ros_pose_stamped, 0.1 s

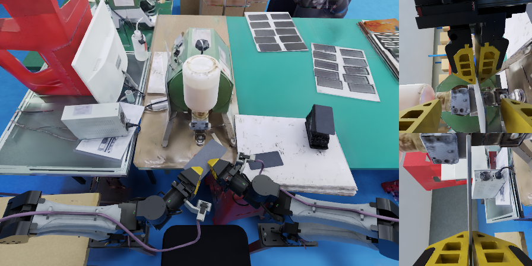R 179 -16 241, 66 75 -3, -1 -4 -100, 2. L 137 26 251, 74 -67 -1, 1 3 -100, 56. Camera -115 40 868, 55 -3 -84, -1 -100 2
right_pose: {position: {x: 0.1792, y: -0.0162, z: 0.2415}, orientation: {x: -0.674, y: 0.248, z: -0.252, w: 0.649}}
right_gripper: {position: 0.0016}
left_pose: {position: {x: 0.1371, y: 0.0259, z: 0.2507}, orientation: {x: -0.279, y: 0.655, z: -0.638, w: 0.293}}
left_gripper: {position: 0.0559}

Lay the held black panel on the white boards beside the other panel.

right_pose: {position: {x: 0.1791, y: -0.0164, z: 0.2470}, orientation: {x: -0.666, y: 0.252, z: -0.248, w: 0.657}}
right_gripper: {position: 0.0000}
left_pose: {position: {x: 0.1354, y: 0.0272, z: 0.2505}, orientation: {x: -0.283, y: 0.653, z: -0.640, w: 0.290}}
left_gripper: {position: 0.0563}
